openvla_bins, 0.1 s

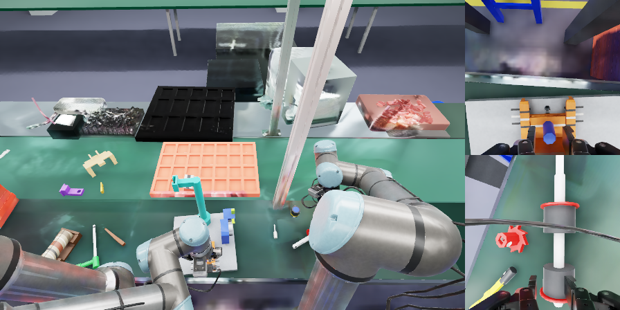R 402 247 1001, 24 90 38, -43 -25 87, 36. L -104 379 911, -1 58 81, -100 4 -4, 35. Camera 974, 0 -68 -73

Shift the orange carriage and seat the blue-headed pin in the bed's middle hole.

128 128 128 128 128 128 104 128 128 129 128 128 128 101
